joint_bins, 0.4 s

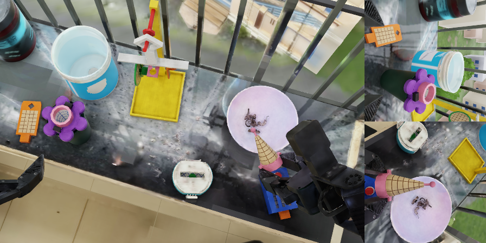R joints -29 -80 68 -145 -92 27 -49, 276 -173 99, 43 21 -88, 39 -92 -3, 39. L joints -7 81 -50 -102 64 -10 -9, 432 304 85, 66 -52 -54, -58 -81 8, 103. Camera 174 34 891, 28 -6 -96, -21 -98 0

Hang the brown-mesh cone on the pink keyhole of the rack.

159 159 116 137 183 117 129 0 122 135 131 106 146 165 164 254
